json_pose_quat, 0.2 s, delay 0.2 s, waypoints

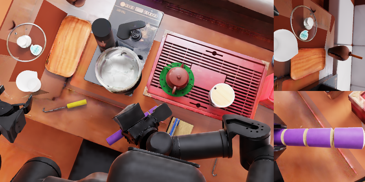R 188 79 80, -3 26 -97, -68 -71 -17, 29. L 245 496 121, 86 -10 -49, -12 -99 0, 103. Camera 156 37 1252, 15 3 -99, 21 -98 0
{"right": {"position": [0.188, 0.079, 0.080], "rotation": [0.115, -0.923, 0.362, 0.062], "gripper": 0.029}, "left": {"position": [0.245, 0.496, 0.121], "rotation": [0.031, 0.862, -0.049, 0.503], "gripper": 0.103}}

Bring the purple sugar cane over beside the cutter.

{"right": {"position": [0.189, 0.080, 0.042], "rotation": [0.117, -0.922, 0.364, 0.062], "gripper": 0.000}, "left": {"rotation": [0.032, 0.863, -0.049, 0.503]}}
